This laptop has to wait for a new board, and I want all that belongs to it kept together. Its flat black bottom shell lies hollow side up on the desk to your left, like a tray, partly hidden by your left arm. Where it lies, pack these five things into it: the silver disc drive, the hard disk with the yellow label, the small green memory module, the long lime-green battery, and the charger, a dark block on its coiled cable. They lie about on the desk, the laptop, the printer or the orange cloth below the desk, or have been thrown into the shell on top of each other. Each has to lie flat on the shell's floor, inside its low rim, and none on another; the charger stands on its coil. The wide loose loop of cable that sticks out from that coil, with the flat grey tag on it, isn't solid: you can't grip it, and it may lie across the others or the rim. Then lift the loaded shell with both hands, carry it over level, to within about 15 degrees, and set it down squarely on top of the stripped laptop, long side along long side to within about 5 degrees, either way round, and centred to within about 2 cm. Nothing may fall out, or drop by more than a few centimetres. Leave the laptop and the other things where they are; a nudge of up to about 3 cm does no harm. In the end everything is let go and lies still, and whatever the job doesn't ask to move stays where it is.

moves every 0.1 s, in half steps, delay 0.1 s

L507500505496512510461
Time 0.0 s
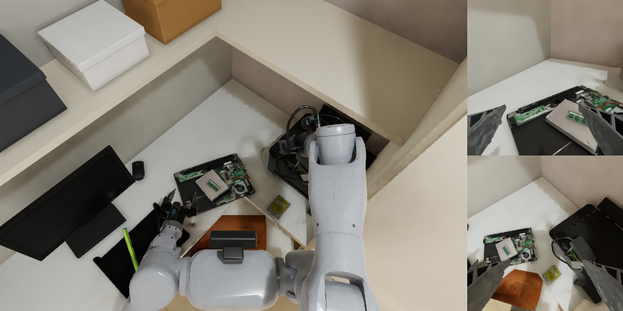C560 R549683367490582556599500517082e545637253 L454778368514525596599501486083e422750232

L514502510493522519461
L519494519491532527476
L525494522491538531494
L522490524492538533500
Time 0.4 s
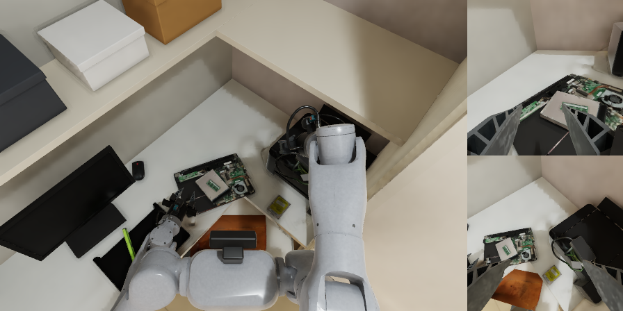C560 R549683367490582556599500517082e545637253 L458779370526535590594513468045e414749239

L522494524491538533500
L520496524491538533500
L520496526491538533500
L520498524491540533500
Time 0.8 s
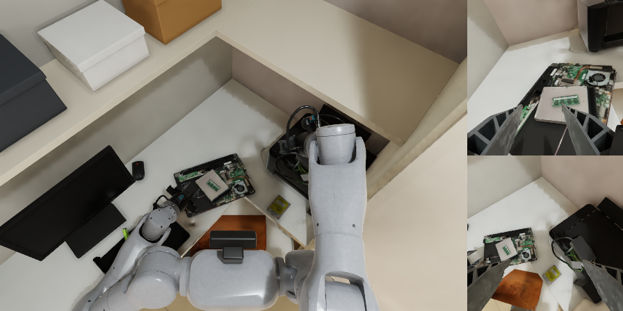C560 R549683367490582556599500517082e545637253 L463779373540550577576529441045e400745255

L520496526491540533500
L518498527491538533500
L517494529492536533500
L516494529491536533500
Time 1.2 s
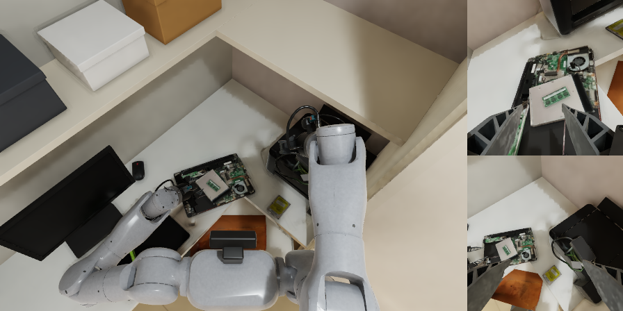C560 R549683367490582556599500517082e545637253 L468780377547566558547537420045e392739277

L517494529491538531500
L519494532493536531500
L526496529493538531500
L528496529491538529500
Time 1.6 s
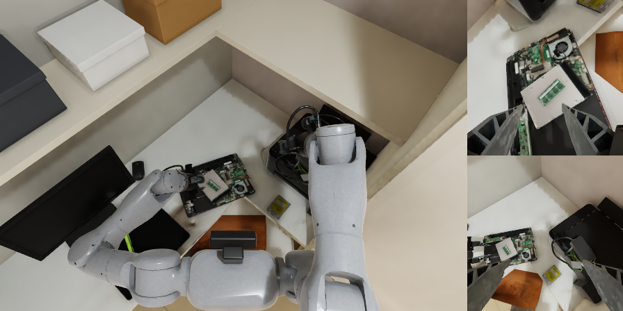C560 R549683367490582556599500517082e545637253 L472781380543582539513537408045e394736297

L526498529491538529500
L524504526491538531500
L524508524489536531500
L523510522489536531500
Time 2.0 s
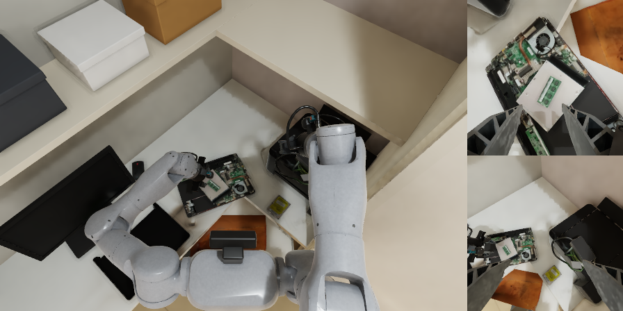C560 R549683367490582556599500517082e545637253 L476783384531593520479528406045e403733316

L521514522489538531500e556452578
L517520517489538531500e555446572
L505522517491538533500
L505522509491532529500
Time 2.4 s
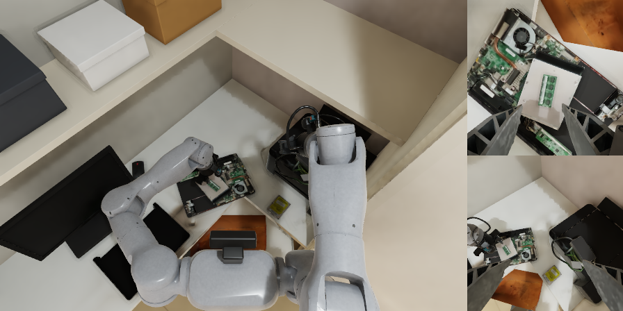C560 R549683367490582556599500517082e545637253 L479787388513599506449512415045e415726331

L505520505492526523500
L504538503496514512500e527478521
L500556502499504504500e513488510
L492556501
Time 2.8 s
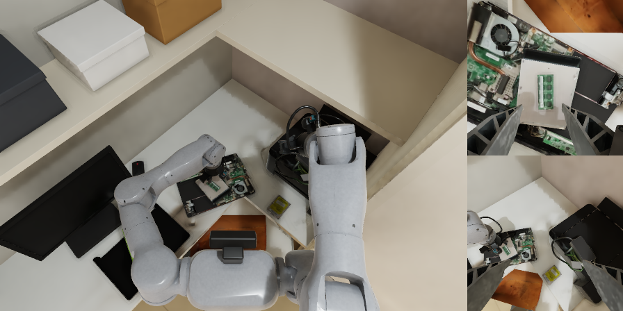C560 R549683367490582556599500517082e545637253 L481793388501600501435501424045e423723337

L496548499
L500528500
L498512498e503490505
Le503486505
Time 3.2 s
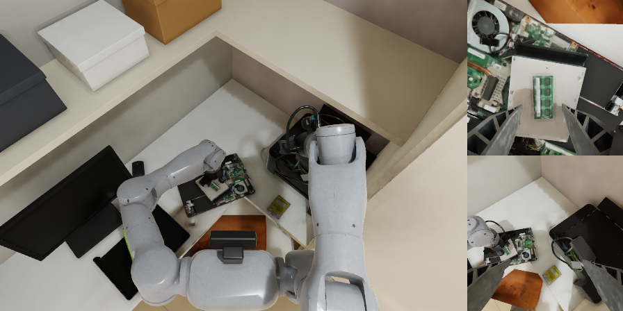C560 R549683367490582556599500517082e545637253 L480801388501600500435500424045e424724337

L495498503
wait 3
L500506500
L500512500
L498514500
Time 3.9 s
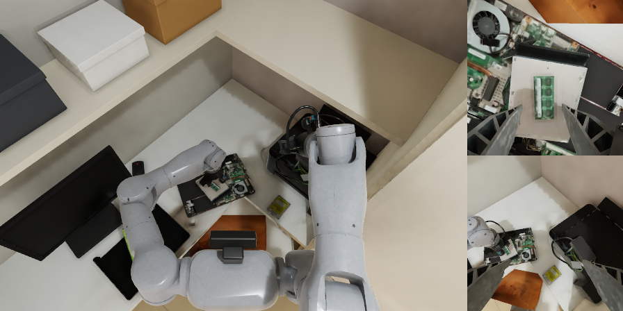C560 R549683367490582556599500517082e545637253 L480802389500600500435501424045e424722338

L500514498e505484507
L500516498e507480509
L496508501
L500510500500498502500
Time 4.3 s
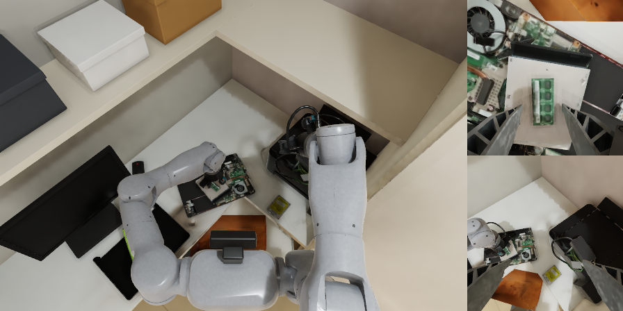C560 R549683367490582556599500517082e545637253 L480805388500600500435500424045e424721338

L502512500
L502512498
L500514498e505488505
L502516500e507486507
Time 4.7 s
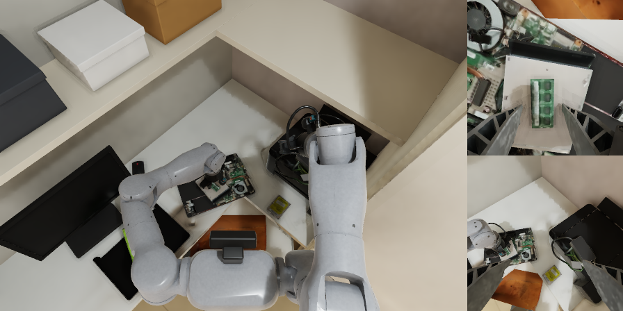C560 R549683367490582556599500517082e545637253 L480807388500600500436500423045e425721339

L497508504
L500508502
L502512500
L502510498500500500475
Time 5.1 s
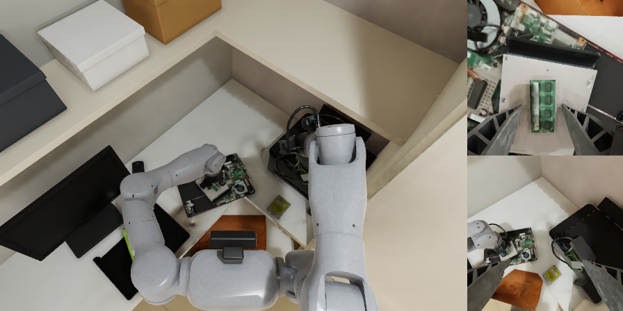C560 R549683367490582556599500517082e545637253 L480809388500600500436500423045e425719339

L500504498500500500475
L499504496498500500487
L499504496498500500493e504490503
L498504498498500500493e504490503
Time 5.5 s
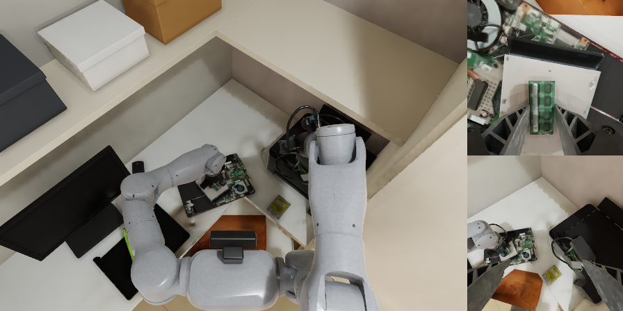C560 R549683367490582556599500517082e545637253 L480809389500600500436501423027e426720340

L500500500500500500493
hold
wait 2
L498478498500498500490
L497456495500494500490
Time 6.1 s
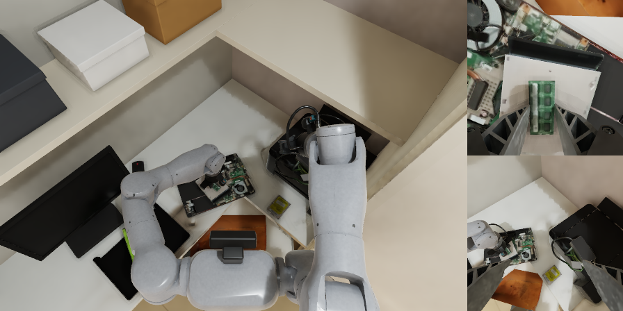C560 R549683367490582556599500517082e545637253 L480809388501600500437500422027e425718339

L470444475500480500504
L443446452500470500500
L416466429500464500490
L408482418500460498490
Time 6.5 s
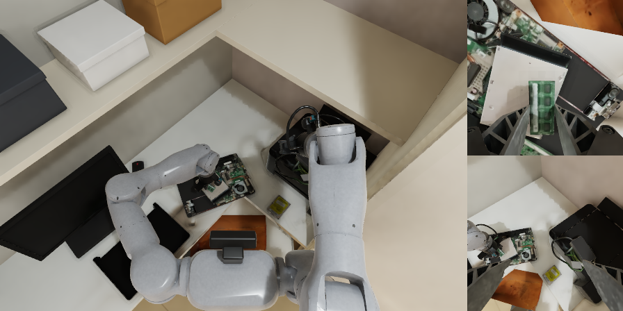C560 R549683367490582556599500517082e545637253 L472799381500600500451500413027e415714334

L401494413500460500504
L401498411500460500500e414486405
L404500409498460500490
L401500411498460500490
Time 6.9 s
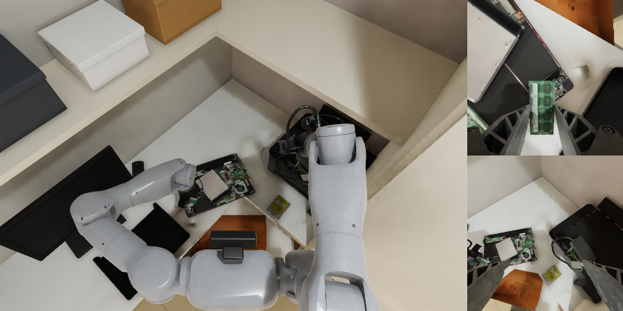C560 R549683367490582556599500517082e545637253 L452798363500600500479500402027e396711316

L401500411500458500504
L400500408500458500500
L402500409498458500490
L402500407498458500490
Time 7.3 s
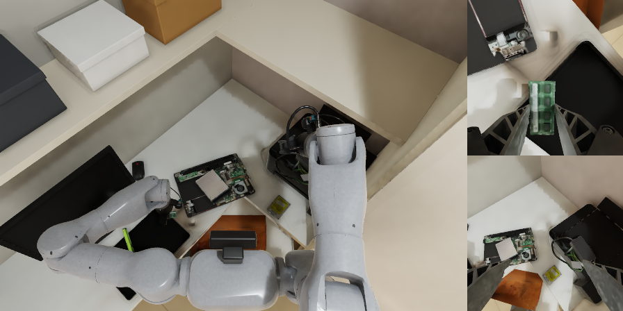C560 R549683367490582556599500517082e545637253 L432798346500600501509501400027e385707290

L402500409498458500504
L402502407498456500500
L402502409500456500490
L402502407500458500490e530448391
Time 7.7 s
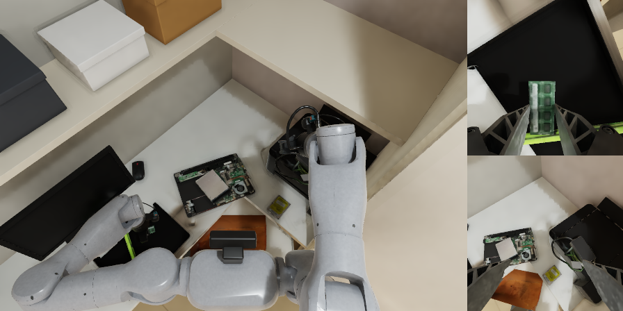C560 R549683367490582556599500517082e545637253 L412798327500600500539500408027e384702263

L404516409498458502504e532448418
L398528408495458503500
L417542424498462502490
L433550438500466502490
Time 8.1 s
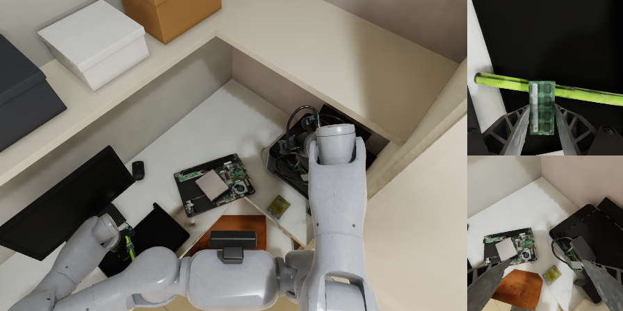C560 R549683367490582556599500517082e545637253 L393802310500600500564500423027e390695247

L460542461500476500504
L472532473498484500500
L487516490500494500490e497496508
L496504499e497492508
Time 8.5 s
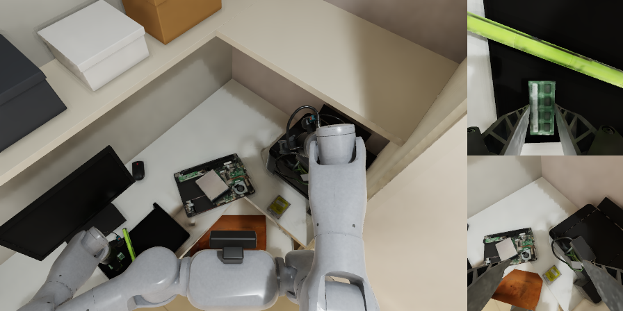C560 R549683367490582556599500517082e545637253 L385810302500600500576500434027e391695244

L500500500500500500504
hold
L500500502500500498490
L500506502
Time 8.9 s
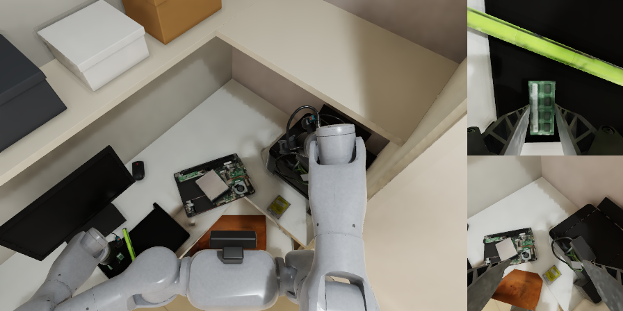C560 R549683367490582556599500517082e545637253 L384810302500600500576500435027e391694244

L498512500500500500504
L498510498
L500510500500500500490
L498512500
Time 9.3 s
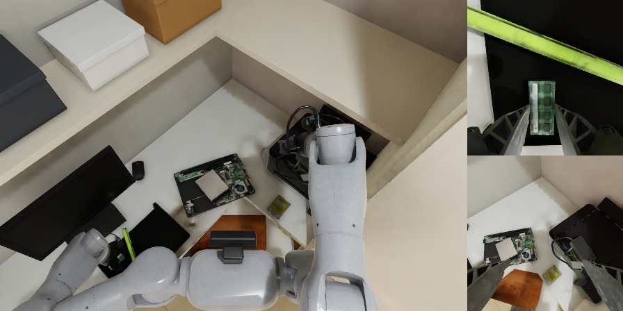C560 R549683367490582556599500517082e545637253 L384812302500600500576500435027e390695245

L500510500500500500504
L500510500
L500514502500500500490
L500510502
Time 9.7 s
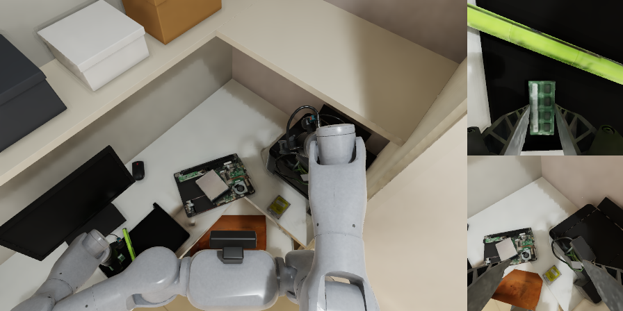C560 R549683367490582556599500517082e545637253 L384814302500600500576500435027e390695246

L500510502500500498504
L500514502
L498510500500500500490
L500508500
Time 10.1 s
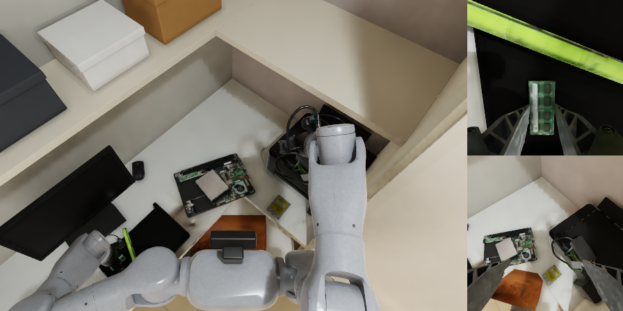C560 R549683367490582556599500517082e545637253 L384816302500600500576500435027e389696248

L500510502500500500504
L500506502500500500514
L500500500500500500507
hold
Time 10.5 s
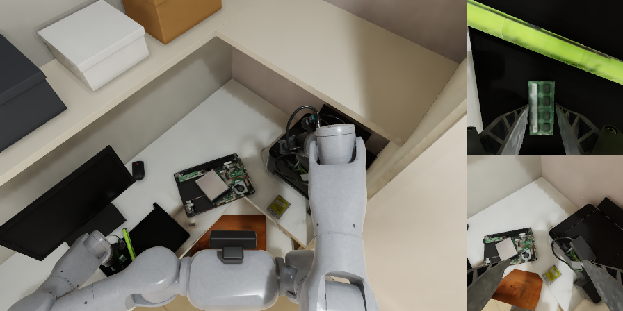C560 R549683367490582556599500517082e545637253 L384817302500600499576499435032e389697248

hold
hold
L500480500
L500460500
L500462500500482500500
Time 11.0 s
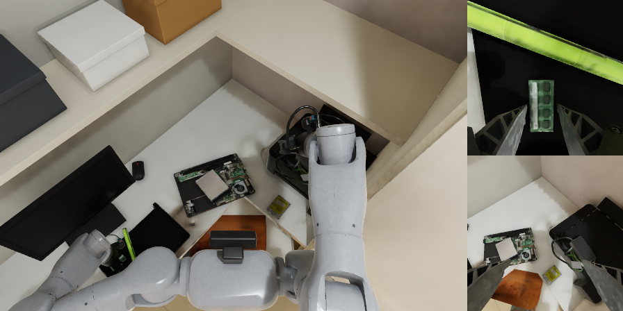C560 R549683367490582556599500517082e545637253 L385815302500600499575499434034e389696247

L500470500500466500500
L509468506502452500508
L517464509502440500508
L531472511504438499505e515520470
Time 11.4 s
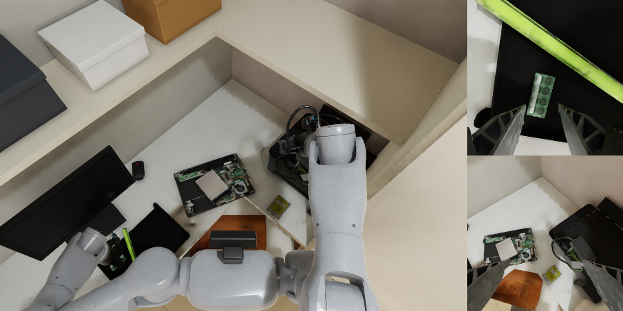C560 R549683367490582556599500517082e545637253 L385808301500600498591499459039e392696242

L540484515504438501500e509506485
L543492509500438500500
L547498508500436500500
L548502506500432500500
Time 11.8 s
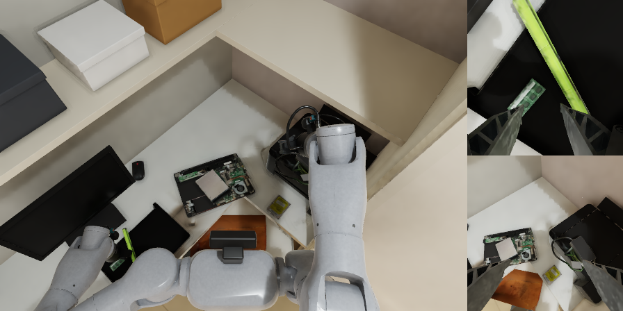C560 R549683367490582556599500517082e545637253 L392805304500600500600500503041e394699238

L552502506500430498500
L546502506500442498500e486474524
L534502502498458498500e483464532
L515504492496484499500
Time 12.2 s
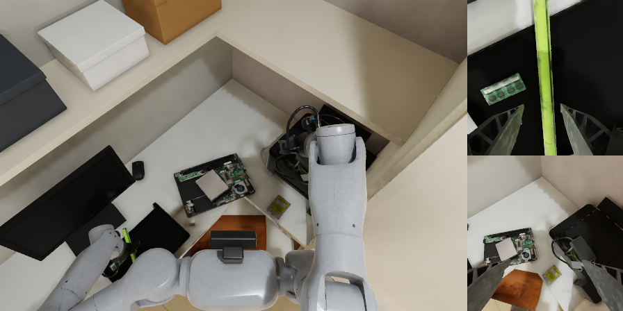C560 R549683367490582556599500517082e545637253 L401805306500600501589499545041e393700238

L504502499
hold
hold
L499508506
L498518512
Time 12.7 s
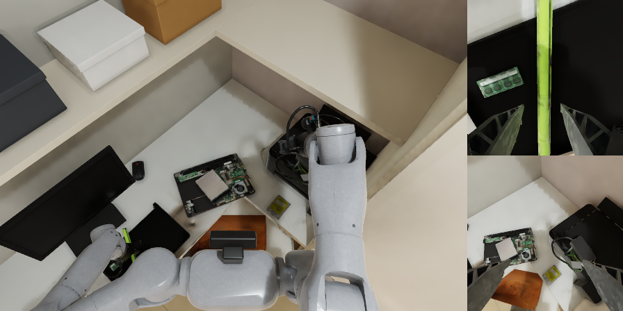C560 R549683367490582556599500517082e545637253 L402806305500600500587500548041e392698241

L498528510
L499532506
L500526500
L500520500e490496523
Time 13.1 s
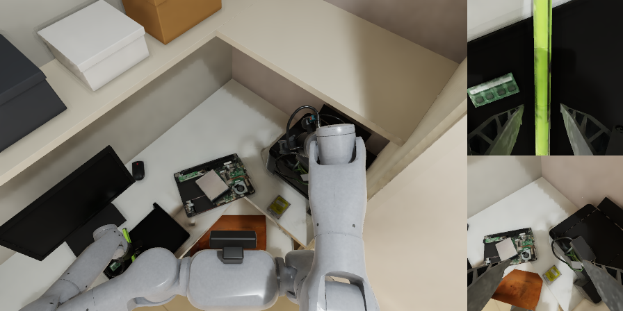C560 R549683367490582556599500517082e545637253 L401811307500600500588500548041e390699245

L500510502500500500460e493494517
L498502500498502500460
L498500502500500500473
L500500502500500500482
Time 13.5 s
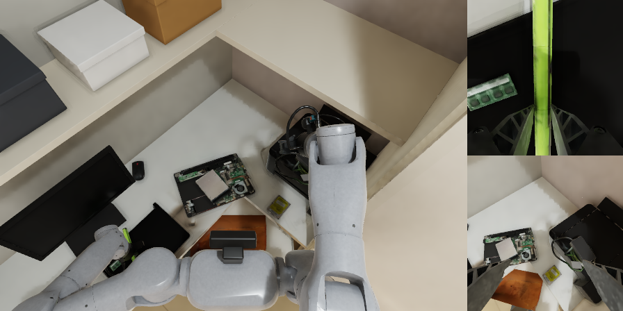C560 R549683367490582556599500517082e545637253 L402813307500600500588500548018e389699247

L500500500500500500482
L500500500500500500482
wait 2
L500486500500502500490
L500472500500506500490
L498470512500522500490
L494476521500536500490
